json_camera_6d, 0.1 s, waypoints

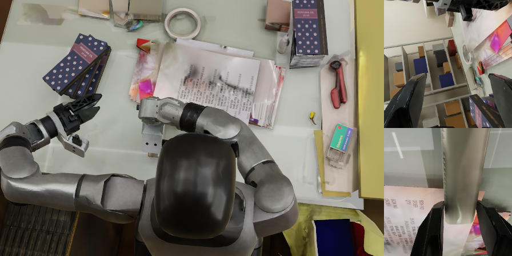R -84 -25 1200, 2 7 100, -99 -11 2, 31. L -217 -56 1088, 78 -46 43, -27 38 89, 62. Camera 1166, 0 -33 -95
{"right": {"position": [-0.084, -0.025, 1.200], "rotation": [-0.109, 0.992, -0.067, -0.994, -0.107, 0.024], "gripper": 0.031}, "left": {"position": [-0.217, -0.056, 1.088], "rotation": [0.569, 0.805, -0.171, -0.270, 0.379, 0.885], "gripper": 0.062}}

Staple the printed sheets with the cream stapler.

{"right": {"position": [-0.074, -0.012, 1.212], "rotation": [-0.119, 0.988, -0.098, -0.992, -0.115, 0.047], "gripper": 0.000}, "left": {"position": [-0.217, -0.056, 1.088], "rotation": [0.570, 0.805, -0.167, -0.273, 0.377, 0.885], "gripper": 0.062}}
